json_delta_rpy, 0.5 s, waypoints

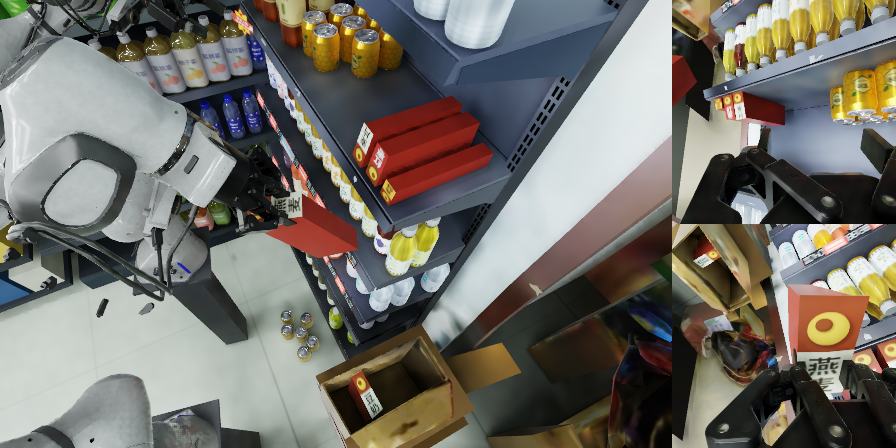R 353 -18 84, 57 -1 -82, 24 96 15, 35. L 287 423 158, 77 -37 -52, 43 90 -1, 88. Camera 353 -344 545, 13 52 -85, 97 -24 0

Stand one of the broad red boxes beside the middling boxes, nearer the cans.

{"right": {"position": {"x": -6.2, "y": 159.1, "z": 134.8}, "rotation": {"roll": -10.6, "pitch": -11.3, "yaw": 25.1}, "grip": 0.00}, "left": {"position": {"x": -0.2, "y": 0.0, "z": 0.1}}}
